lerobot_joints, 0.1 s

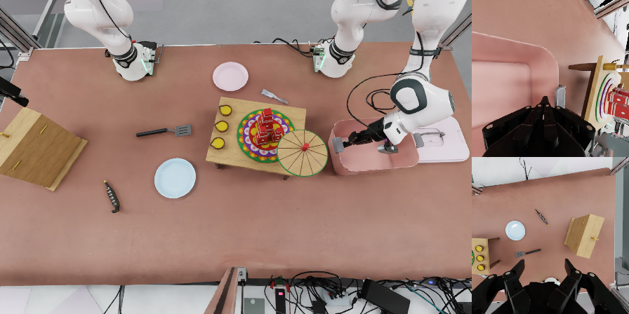R joints 1 -5 -8 -91 1 85 0, 515 -578 514, 0 3 -100, -12 -99 -3, 89. L joints 5 8 0 -137 -49 132 38, 488 465 137, 5 -57 -82, 7 -82 57, 1. Camera 869 35 1046, -34 -2 -94, 0 100 -2
{"right_j1.pos": 0.9, "right_j2.pos": -5.1, "right_j3.pos": -7.7, "right_j4.pos": -90.9, "right_j5.pos": 1.3, "right_j6.pos": 85.4, "right_j7.pos": 0.4, "right_grip.pos": 100, "left_j1.pos": 5.5, "left_j2.pos": 7.6, "left_j3.pos": 0.3, "left_j4.pos": -136.8, "left_j5.pos": -48.7, "left_j6.pos": 131.5, "left_j7.pos": 38.0, "left_grip.pos": 1}

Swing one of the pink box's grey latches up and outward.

{"right_j1.pos": 0.9, "right_j2.pos": -5.1, "right_j3.pos": -7.7, "right_j4.pos": -90.9, "right_j5.pos": 1.3, "right_j6.pos": 85.4, "right_j7.pos": 0.4, "right_grip.pos": 100, "left_j1.pos": 4.3, "left_j2.pos": 8.5, "left_j3.pos": -0.8, "left_j4.pos": -136.3, "left_j5.pos": -49.7, "left_j6.pos": 132.9, "left_j7.pos": 37.1, "left_grip.pos": 0}
